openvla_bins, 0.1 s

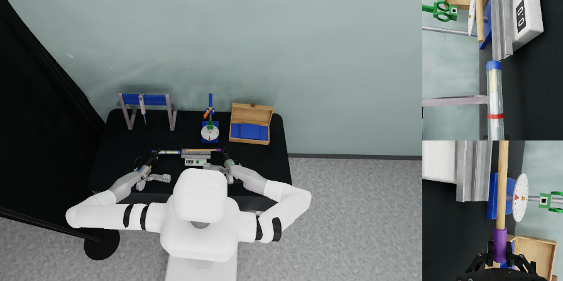R 65 59 1400, -24 -50 83, -2 -85 -52, 18. L -316 74 1420, 35 -63 70, -2 74 67, 24. Camera 1333, 1 -49 -87

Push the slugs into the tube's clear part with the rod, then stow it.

148 123 127 123 127 129 14 130 121 121 129 129 128 18
